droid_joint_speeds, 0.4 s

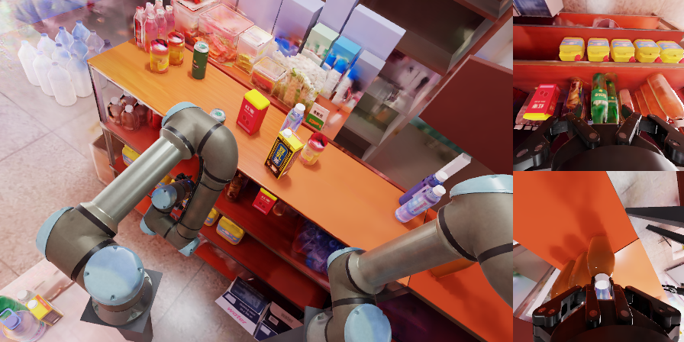R joints 8 -82 103 -101 -62 -111, 327 -740 988, 44 23 -87, -46 89 0, 29. L joints 65 -12 126 -254 -88 -1, 533 213 595, 71 -29 -64, 38 93 0, 87. Camera -169 152 1730, 59 -12 -79, 15 -95 26

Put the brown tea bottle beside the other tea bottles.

[0.00, 0.00, 0.00, -0.01, 0.00, 0.00, 0.36, 0.00, 0.00, 0.00, 0.00, 0.00, 0.00, 0.00]
